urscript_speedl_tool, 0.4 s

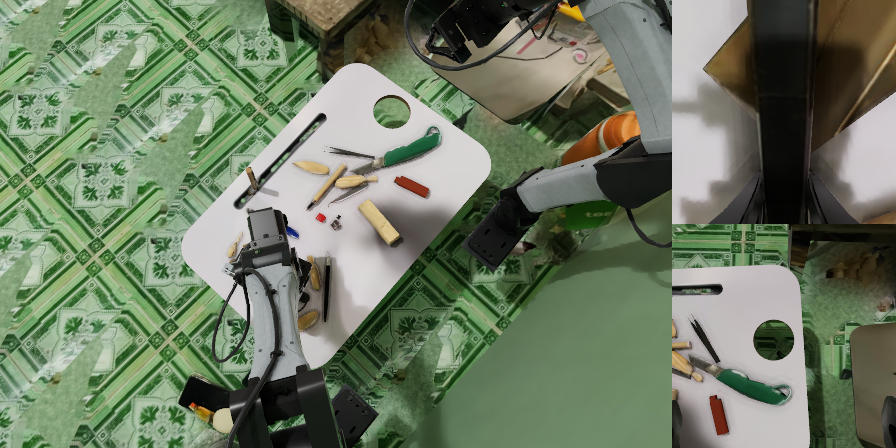R 174 571 452, -37 87 32, 66 1 75, 98. L -90 865 94, 1 100 -3, 42 2 91, 22. Camera 878, 0 97 25, 100 0 0

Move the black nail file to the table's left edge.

speedl(in_tool([0.000, 0.000, 0.000, 0.00, 0.00, 0.00]), a=5) # right
rq_move(0) # right
speedl(in_tool([-0.001, 0.000, 0.000, 0.00, 0.00, 0.00]), a=5) # left
rq_move(217) # left
